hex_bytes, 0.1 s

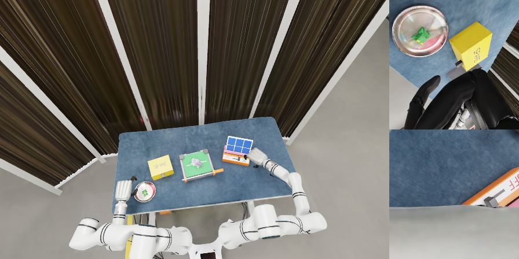R 320 1197 534, -28 95 -12, -67 -11 73, 57, tips -21 89 119, -35 135 137, -30 86 77, -42 85 60, -61 80 54. L -365 1141 379, 51 72 47, -6 -52 85, 45, tips 12 90 118, 34 127 143, 31 83 84, 45 84 68, 61 80 58. Camera 1296, -2 83 55, 100 3 0

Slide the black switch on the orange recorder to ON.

80D76179D77F81385D5607FC7F480D801815801800800800800800800800800800800800800800800800834800800800800800800800800800800800800800800800
